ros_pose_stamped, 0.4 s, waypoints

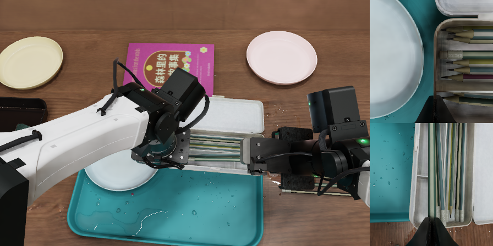R 285 -129 129, 35 46 -81, 92 -1 39, 5. L 312 61 91, 23 1 -97, -6 -100 -3, 2. Camera 1 -14 729, 52 5 -85, 4 -100 -4
right_pose: {position: {x: 0.2850, y: -0.1293, z: 0.1294}, orientation: {x: -0.641, y: -0.704, z: -0.304, w: 0.028}}
right_gripper: {position: 0.0048}
left_pose: {position: {x: 0.3122, y: 0.0614, z: 0.0915}, orientation: {x: -0.993, y: 0.029, z: -0.116, w: 0.009}}
left_gripper: {position: 0.0020}

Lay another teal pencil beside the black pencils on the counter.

right_pose: {position: {x: 0.3186, y: -0.1487, z: 0.1465}, orientation: {x: -0.680, y: -0.676, z: -0.240, w: 0.150}}
right_gripper: {position: 0.0013}
left_pose: {position: {x: 0.3122, y: 0.0613, z: 0.0915}, orientation: {x: -0.993, y: 0.029, z: -0.116, w: 0.010}}
left_gripper: {position: 0.0000}
